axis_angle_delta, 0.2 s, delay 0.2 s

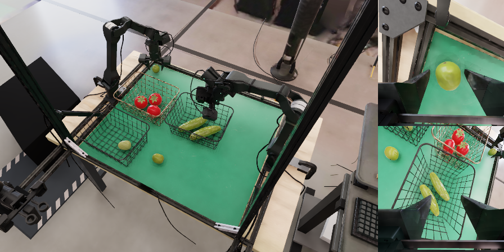R 28 -80 194, 3 47 -88, 91 36 23, 60. L 297 368 22, -2 1 -100, 39 -92 -1, 70. Camera -688 -381 1093, 52 28 -81, 47 -88 0

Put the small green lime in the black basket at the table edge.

right position: 0.0 0.0 0.0; rotation: -0.82 -0.55 -0.13 0.1; gripper: 6.1
left rotation: -0.75 -0.15 0.64 0.1; gripper: 1.4
